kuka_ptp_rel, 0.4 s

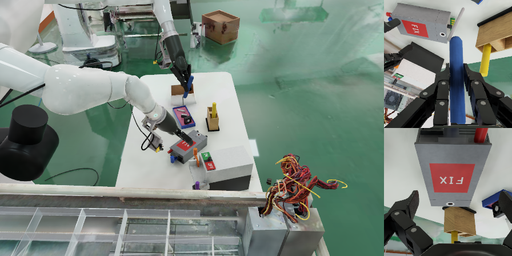R joints 101 -81 -106 63 -105 -36 -80, 522 76 76, 32 41 -85, -79 61 0, 99. L joints -102 49 70 -24 59 78 157, 529 276 202, 34 -54 -77, 61 75 -26, 18. Camera 623 -801 876, -5 77 -64, 100 6 -1

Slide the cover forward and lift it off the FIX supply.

R: PTP_REL {A1 -3.30, A2 -0.53, A3 0.85, A4 -6.38, A5 3.82, A6 2.73, A7 -7.74}
R: GRIP(99.7)
L: GRIP(0.0)
